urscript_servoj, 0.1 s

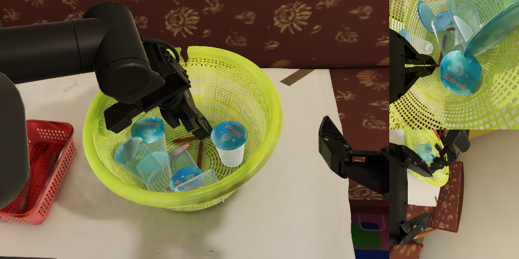R joints 30 -10 -53 -161 -37 58 31, 370 -334 285, 93 25 -28, 26 -96 1, 108. L joints -85 4 -100 -67 -109 -54 9, 521 -85 37, 20 -31 -93, 94 34 9, 6. Camera 3 -193 698, 61 16 -77, 10 -99 -12
servoj([0.5295, -0.1666, -0.9232, -2.8123, -0.6416, 1.0134, 0.5381]) # right
rq_move(0) # right
servoj([-1.4866, 0.0725, -1.7384, -1.1716, -1.8994, -0.9406, 0.1553]) # left
rq_move(242) # left

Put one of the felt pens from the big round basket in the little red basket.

servoj([-1.5325, 0.1098, -1.7085, -1.2398, -1.8624, -0.9853, 0.1352]) # left
rq_move(255) # left
